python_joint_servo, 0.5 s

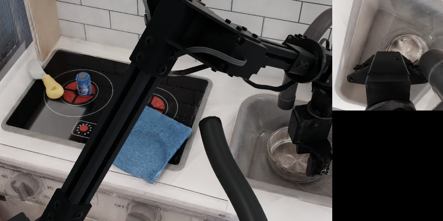R joints -35 40 -4 1 58 -151, 322 -229 -4, 0 -1 -100, 91 42 0, 31. Camera -187 -181 567, 67 22 -71, 31 -95 0
arm.servo_j([-0.605, 0.700, -0.070, 0.022, 1.020, -2.632])
arm.gripper.move(0.031)

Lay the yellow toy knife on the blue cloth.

arm.servo_j([-0.681, 0.399, 0.172, 0.035, 1.076, -2.212])
arm.gripper.move(0.032)
